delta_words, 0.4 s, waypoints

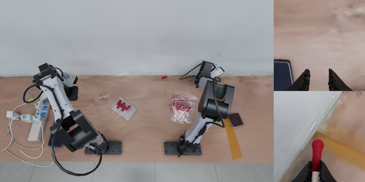R 477 777 534, 66 58 48, 49 15 -86, 11. L -339 680 335, 0 99 17, 100 0 -1, 25. Camera 859, 0 88 48, 100 1 0

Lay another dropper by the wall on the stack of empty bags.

R left 159 up 21 near 64 tipnear 2 ccw 15 tipright 3 close 11 L right 0 tipaway 0 close 1
